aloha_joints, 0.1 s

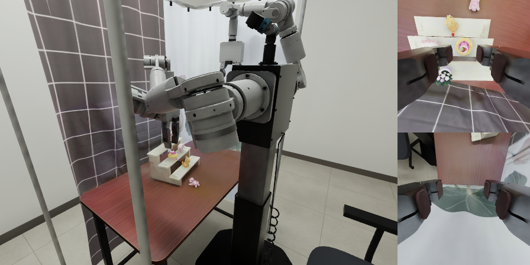R joints 69 106 -100 -65 21 -96 87, 373 -411 491, 0 4 -100, 100 -1 0, 101. L joints -162 -105 -58 58 -30 -125 -57, 484 57 202, 0 1 -100, -22 98 1, 65. Camera -249 797 651, 55 -76 -34, -81 -59 0
[-2.819, -1.829, -1.018, 1.016, -0.529, -2.176, -0.993, 0.64, 1.206, 1.856, -1.741, -1.131, 0.366, -1.679, 1.525, 1.00]

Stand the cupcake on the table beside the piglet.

[-2.823, -1.831, -1.020, 1.003, -0.528, -2.172, -0.983, 0.63, 1.206, 1.856, -1.741, -1.131, 0.366, -1.679, 1.525, 1.00]
